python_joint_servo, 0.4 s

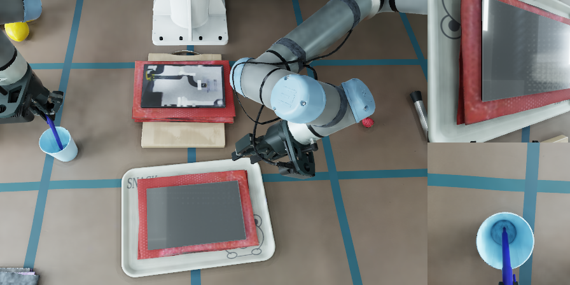R joints 47 -77 111 -91 120 50, 457 -356 127, 0 0 -100, 3 -100 0, 12. L joints -47 -147 -63 44 -227 97, 577 127 96, 2 -56 -83, 3 -83 56, 61. Camera 850 2 799, -41 7 -91, 6 100 5
right.servo_j([0.820, -1.340, 1.937, -1.584, 2.091, 0.873])
right.gripper.move(0.012)
left.servo_j([-0.812, -2.566, -1.104, 0.759, -3.958, 1.695])
left.gripper.move(0.061)

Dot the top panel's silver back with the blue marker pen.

right.servo_j([0.857, -1.325, 2.003, -1.680, 2.111, 0.841])
right.gripper.move(0.000)
left.servo_j([-0.792, -2.550, -1.162, 0.827, -3.976, 1.718])
left.gripper.move(0.060)
